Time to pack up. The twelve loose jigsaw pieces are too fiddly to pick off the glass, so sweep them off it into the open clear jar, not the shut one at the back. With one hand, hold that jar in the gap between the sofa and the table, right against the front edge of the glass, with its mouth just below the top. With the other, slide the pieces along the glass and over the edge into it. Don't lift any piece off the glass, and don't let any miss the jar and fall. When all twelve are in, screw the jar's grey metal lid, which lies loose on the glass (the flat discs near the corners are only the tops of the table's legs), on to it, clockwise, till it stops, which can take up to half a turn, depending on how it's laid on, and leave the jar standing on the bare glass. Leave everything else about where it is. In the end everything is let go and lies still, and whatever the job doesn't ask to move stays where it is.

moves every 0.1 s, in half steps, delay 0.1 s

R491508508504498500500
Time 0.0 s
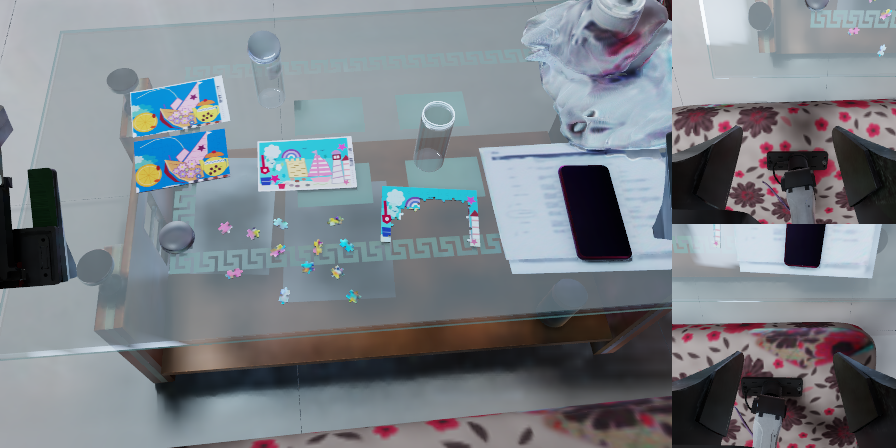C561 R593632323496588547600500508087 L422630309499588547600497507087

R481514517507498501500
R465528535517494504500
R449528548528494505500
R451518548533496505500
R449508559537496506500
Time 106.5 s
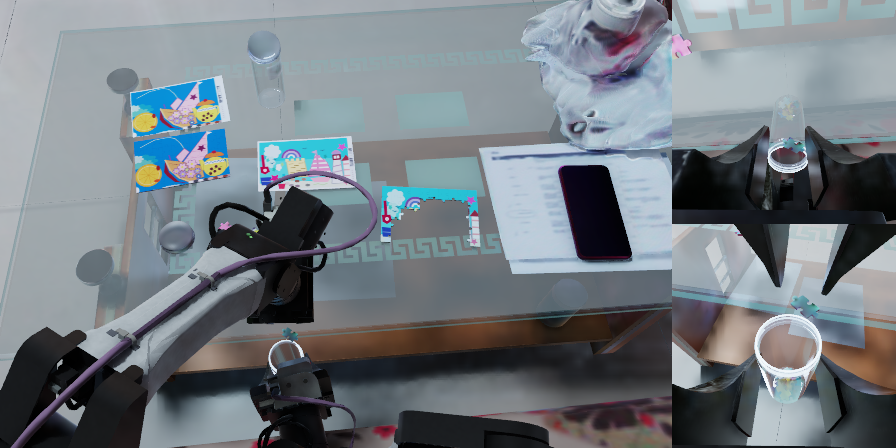C561 R480709309475514596597498526051 L480697322500595530600499501034

L501486502507496501500
L498490501
L498496501
hold
hold
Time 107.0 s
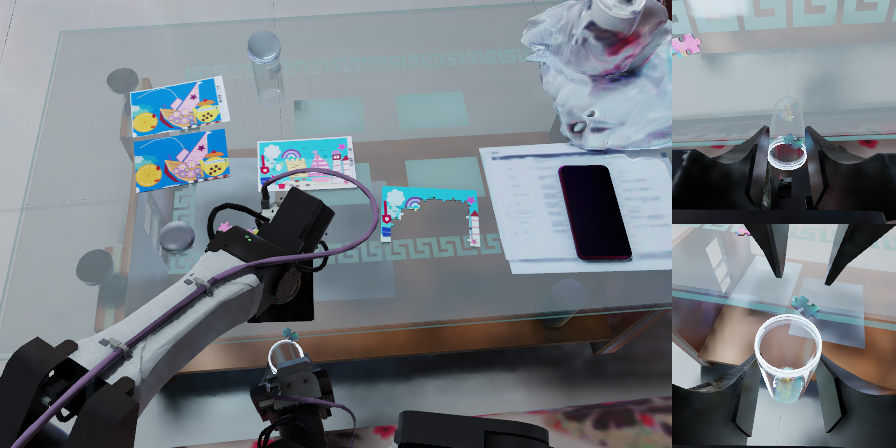C561 R480708309475514596597498526051 L480695322499594533600500502034

hold
hold
L504506498498502501475
L508510499496502500475
L506516498494500501485
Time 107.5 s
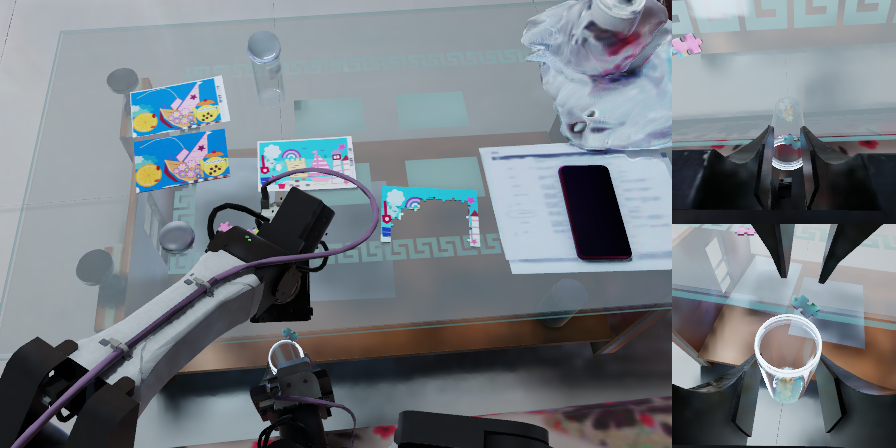C561 R480709309475514596597498526051 L480695322499594533600500503017

L504520498
L503522497
L505526496
L504528489494502501500
L502530484492502501500
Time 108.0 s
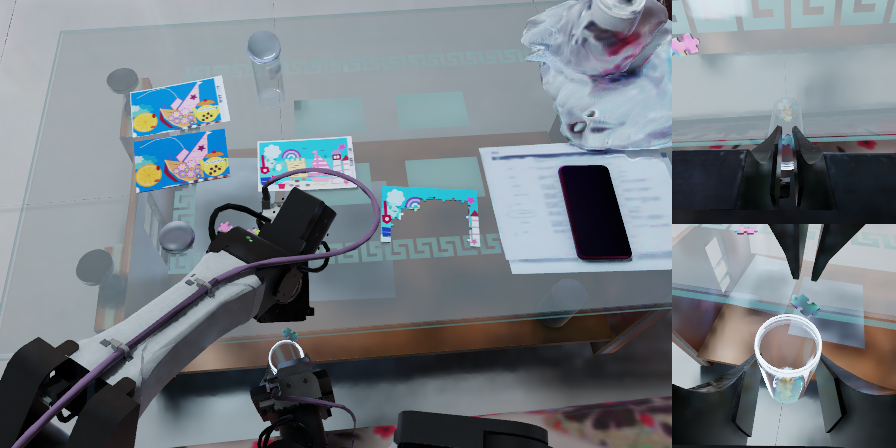C561 R480709309475514596597497526051 L481695322500594534600499503009

L500526476492504501500
L503520472492504501500
L505514465491504500500
L503512453488504498500
L502510449488504498500
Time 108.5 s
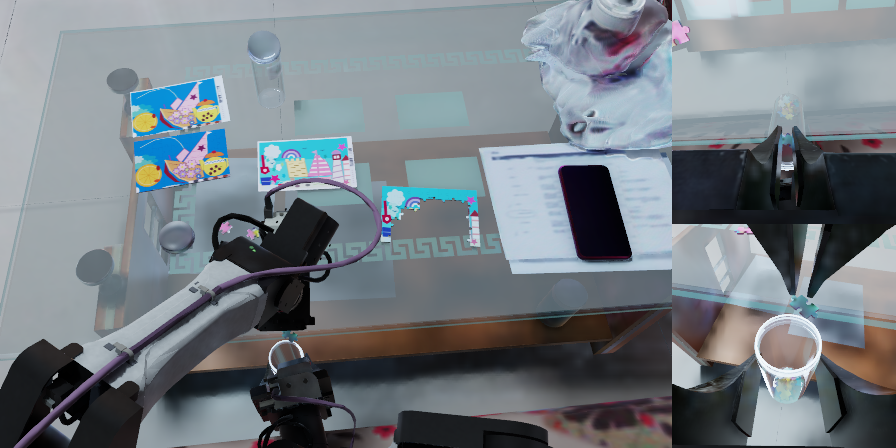C561 R480709309475514596597497526051 L481697319499594533600500502009

L500508450488504498500
L499504452488504498500
L501500456488504498500
L502494464490502498500
L502492469490502498500
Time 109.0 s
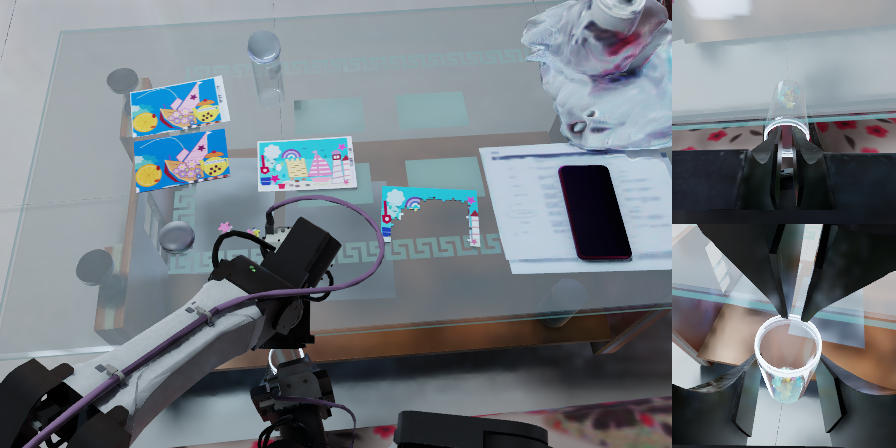C561 R480709309475514596597497526051 L481697314500595533600500500009

L499492472489500500500
L497492473489500500500
L497488477489502500500
L497480484489502500500
L497474497491502500505
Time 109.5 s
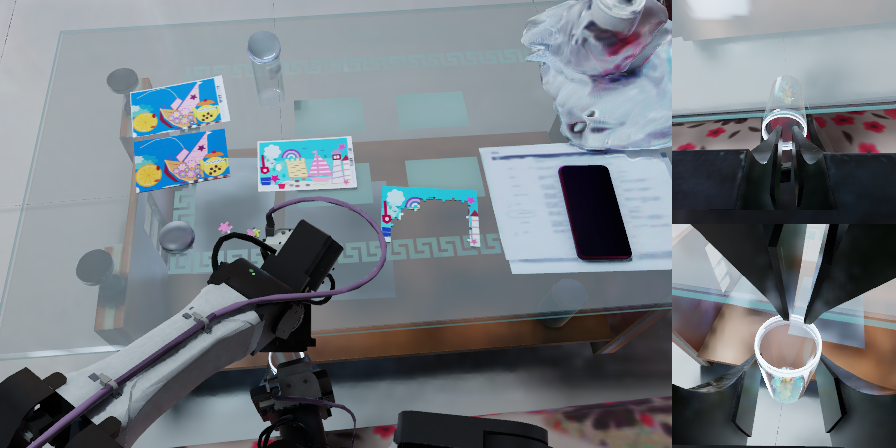C561 R480709309475514596597497526051 L481696312500595532600500500009

L497466512493500499505
R501500497 L484462538495498498511
R499500494 L465466555495496498508
R501500493 L458482544494498501505
R501500493 L450496539490502502507
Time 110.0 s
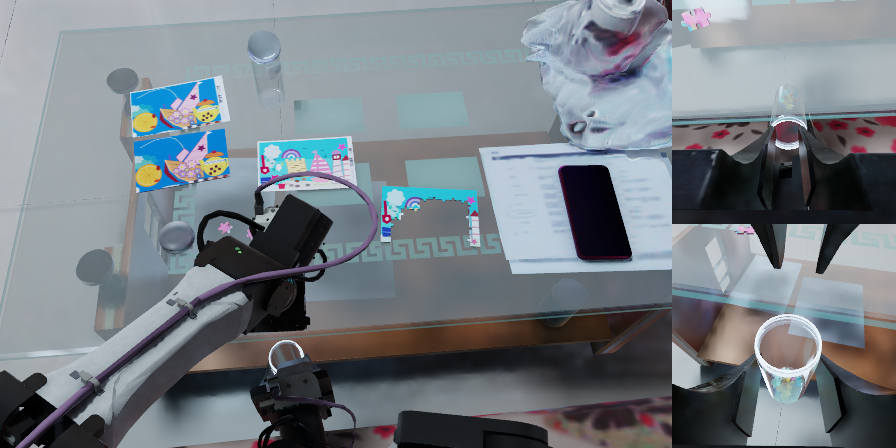C561 R480709309475514596597497526051 L478689319500593536600499505022

R503500497 L448506536488504503507
L447506543489504500500
L444504551491504500506
L447504554491504500506
L456504550491506500500
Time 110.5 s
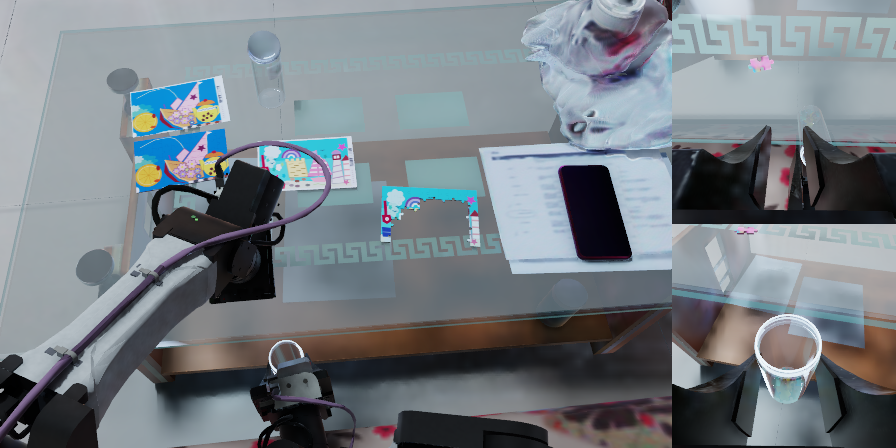C561 R480709309475514596597497526051 L466688328496593536600501510032

L469510553490508498500
L482514554490510498500
L492516541489510496500
L495520535489508496500
L498520531488508497500
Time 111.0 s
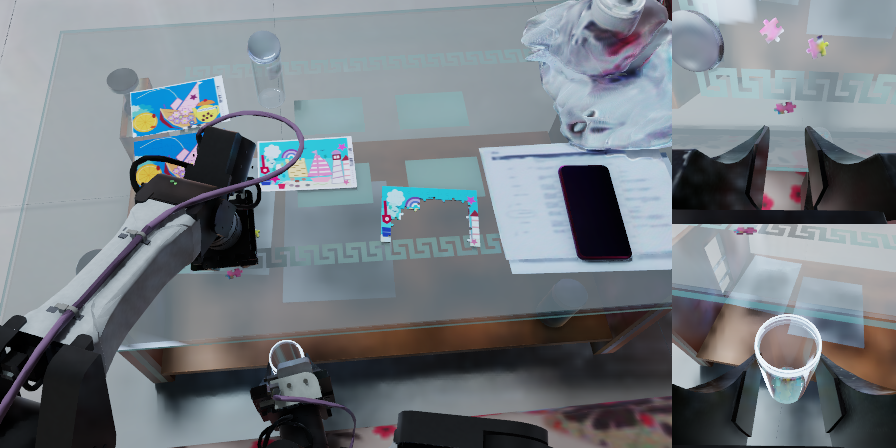C561 R480709309475514596597497526051 L460688339495593537599501510034

L500520535489508496500
L499520527488506497500
L497526512488506497500
L499528507488506497500
L499532503489506496500
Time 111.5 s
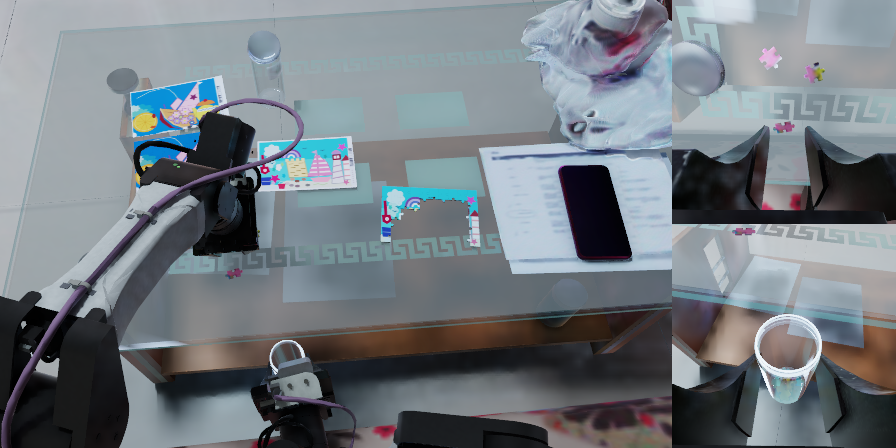C561 R480709309475514596597498525051 L460689345495593537599502510034

L500532504489506496500
L499534503491506495500
L501538502491506495500
L501538502491506495500
L500538500491506495500
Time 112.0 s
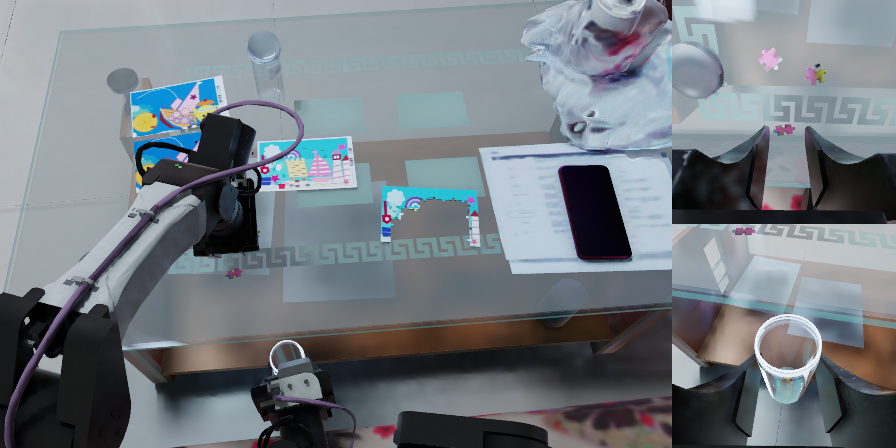C561 R480709309475514596597498525051 L460690345495593537600502510034

L499538498489506496500
L499536498489506496500
L499534498489506496500
L499534498489506496500
L499528498492504497500
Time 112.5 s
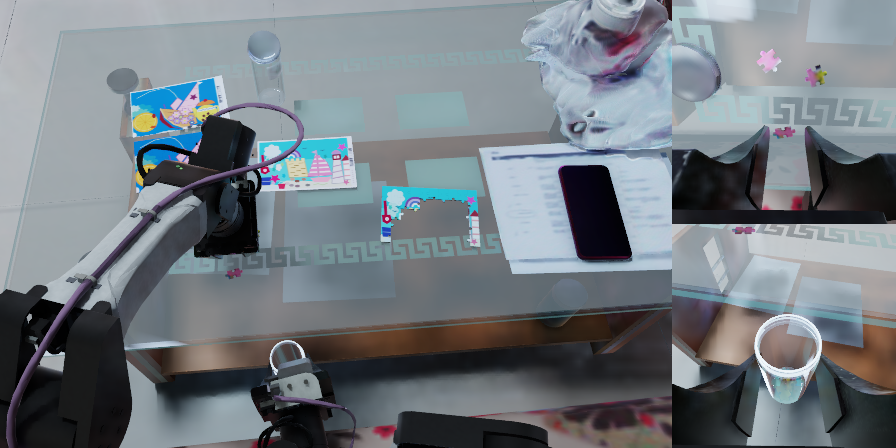C561 R481709309476514596597497525051 L460692345495593536600502509034

L502514499497504497500
L504502500
hold
hold
hold
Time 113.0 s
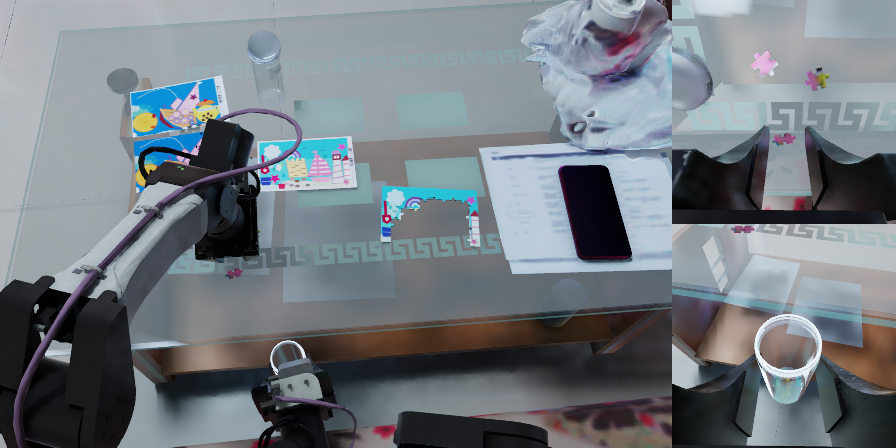C561 R481709309476514596597497525051 L460695345498594533600500507034

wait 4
R498498496
R499498492
R497498484
R496498480
R480496485501498502490
R466494491
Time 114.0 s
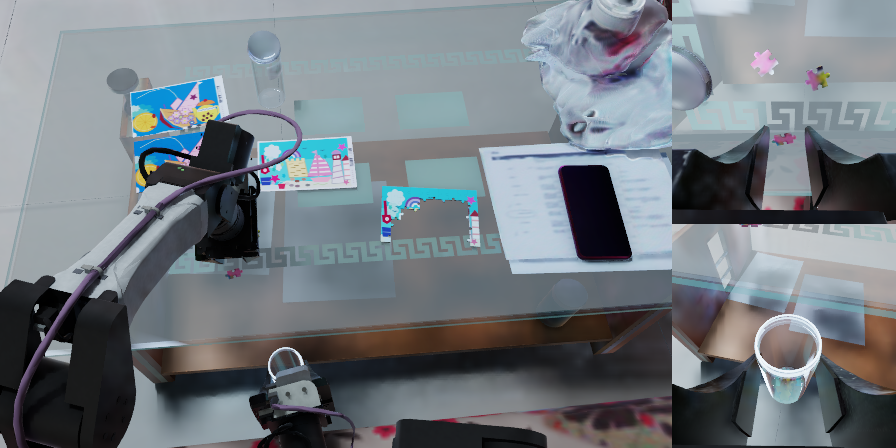C561 R480710306474514595596497527051 L460695345498594533600500506034

R447492499501496502490
R433492501
R452506501
R458520499501494493490
R462524499500494491490
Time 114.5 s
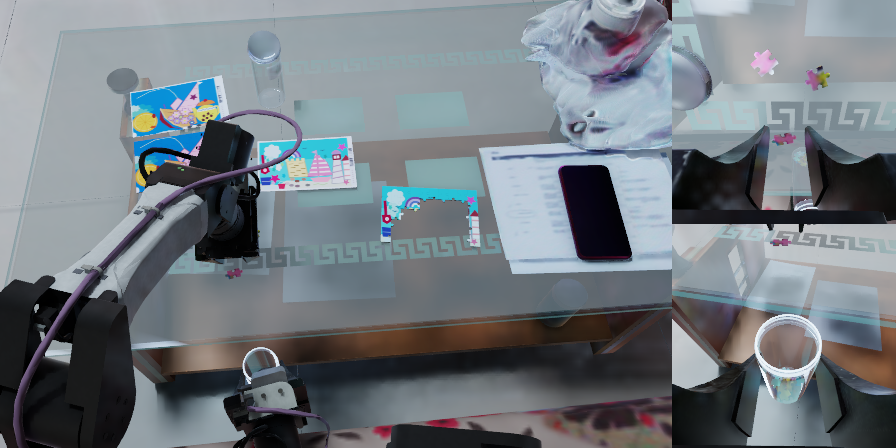C561 R471706306472513595596501528051 L460695345498594533600500506034

R456520499501492493490
R462514499499492494490
R465512500499492494490
R468516501499492492490
R464516503499492494490
